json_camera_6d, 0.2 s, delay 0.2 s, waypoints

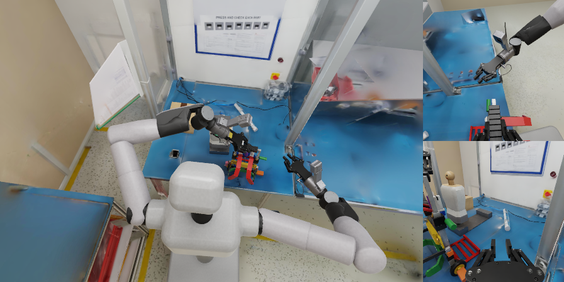R 366 79 1130, -53 -68 51, 85 -44 29, 18. L 161 30 1027, 75 47 47, -23 85 -48, 22. Camera 1173, 1 -52 -85
{"right": {"position": [0.366, 0.079, 1.130], "rotation": [-0.032, -0.589, -0.808, 0.849, -0.443, 0.289], "gripper": 0.018}, "left": {"position": [0.161, 0.030, 1.027], "rotation": [0.619, -0.258, -0.742, -0.225, 0.847, -0.482], "gripper": 0.022}}

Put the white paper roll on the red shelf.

{"right": {"position": [0.361, 0.070, 1.142], "rotation": [-0.033, -0.590, -0.807, 0.849, -0.443, 0.289], "gripper": 0.021}, "left": {"position": [0.161, 0.030, 1.027], "rotation": [0.623, -0.257, -0.739, -0.223, 0.847, -0.482], "gripper": 0.000}}
